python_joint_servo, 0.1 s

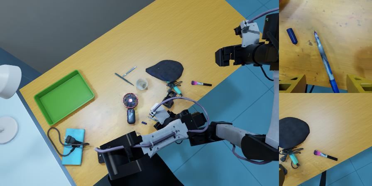R joints -13 76 97 -83 -6 -11, 275 -274 314, 49 0 -87, 0 -100 -1, 94. L joints -78 96 62 -67 -20 -115, 105 2 76, 31 23 -92, 58 -81 -1, 41. Camera 48 107 868, 25 -4 -97, -18 -98 -1
right.servo_j([-0.224, 1.330, 1.695, -1.443, -0.107, -0.187])
right.gripper.move(0.094)
left.servo_j([-1.369, 1.667, 1.088, -1.171, -0.343, -2.012])
left.gripper.move(0.041)

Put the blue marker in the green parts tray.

left.servo_j([-1.363, 1.687, 1.013, -1.093, -0.345, -1.987])
